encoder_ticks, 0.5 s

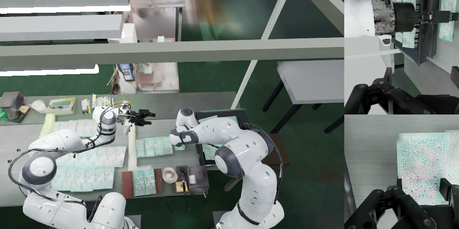R joints 19 23 7 -124 3 150 17, 510 -37 64, 0 9 -100, -7 99 9, 57. L joints 71 56 -77 -123 -26 138 19, 574 122 239, 5 -94 -34, -1 34 -94, 88. Camera -88 40 1250, 57 -3 -82, -4 -100 0
2264,2310,2130,634,2082,3749,2247,57,2861,2682,1173,645,1756,3620,2260,88

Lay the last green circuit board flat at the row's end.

2322,2341,2082,652,2003,3737,2324,16,2862,2682,1173,644,1756,3620,2260,88
